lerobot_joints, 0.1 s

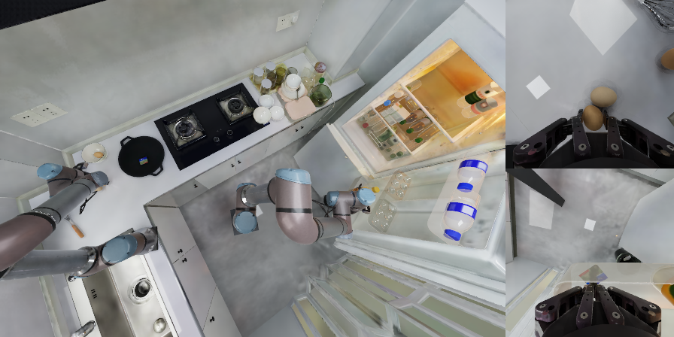R joints -13 -71 108 -140 -105 38, -70 -913 123, -30 -16 -94, 60 -80 -6, 1. L joints 103 -76 128 -142 -90 34, 400 538 23, 0 0 -100, 34 94 1, 43. Camera 69 -279 1114, 23 -13 -96, -19 -98 8
{"right_j1.pos": -12.8, "right_j2.pos": -71.1, "right_j3.pos": 107.7, "right_j4.pos": -139.6, "right_j5.pos": -104.7, "right_j6.pos": 38.5, "right_grip.pos": 1, "left_j1.pos": 103.4, "left_j2.pos": -76.4, "left_j3.pos": 128.2, "left_j4.pos": -141.7, "left_j5.pos": -89.6, "left_j6.pos": 34.0, "left_grip.pos": 49}

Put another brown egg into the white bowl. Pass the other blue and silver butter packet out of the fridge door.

{"right_j1.pos": -12.9, "right_j2.pos": -70.3, "right_j3.pos": 107.5, "right_j4.pos": -139.7, "right_j5.pos": -104.7, "right_j6.pos": 38.9, "right_grip.pos": 0, "left_j1.pos": 103.2, "left_j2.pos": -78.1, "left_j3.pos": 127.1, "left_j4.pos": -138.4, "left_j5.pos": -89.4, "left_j6.pos": 34.0, "left_grip.pos": 3}
